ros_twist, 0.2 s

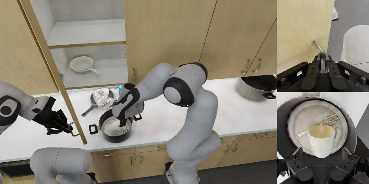R 356 50 154, 3 26 -96, -96 -25 -9, 85. L 123 272 447, -12 -63 -77, -98 18 0, 8. Camera -373 10 1149, 70 -9 -71, -13 -99 0

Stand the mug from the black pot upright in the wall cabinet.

right_twist: {linear: {x: 0.003, y: 0.014, z: -0.036}, angular: {x: 0.00, y: 0.00, z: 0.00}}
right_gripper: {position: 0.085}
left_twist: {linear: {x: 0.000, y: 0.000, z: 0.000}, angular: {x: 0.00, y: 0.00, z: 0.00}}
left_gripper: {position: 0.000}
